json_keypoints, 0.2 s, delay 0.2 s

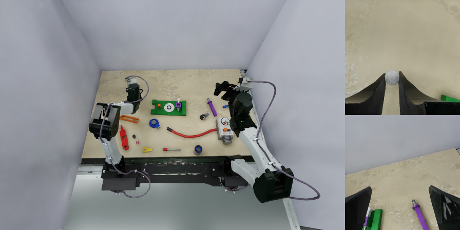R 365 -268 308, 100 -2 -1, -2 -96 -28, 88. L 490 252 66, 86 17 -48, 21 -98 3, 19. Camera -163 8 966, 48 0 -88, -1 -100 -1
{"right": {"points": [245.3, -265.5, 308.6, 366.3, -215.8, 322.8, 364.3, -319.3, 292.5]}, "left": {"points": [387.2, 231.4, 123.8, 494.6, 232.8, 66.8, 486.3, 271.3, 65.7]}}

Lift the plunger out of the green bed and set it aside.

{"right": {"points": [245.3, -265.5, 308.7, 366.3, -215.9, 323.0, 364.3, -319.3, 292.7]}, "left": {"points": [381.2, 238.0, 112.2, 485.1, 250.6, 52.1, 478.4, 276.4, 51.8]}}
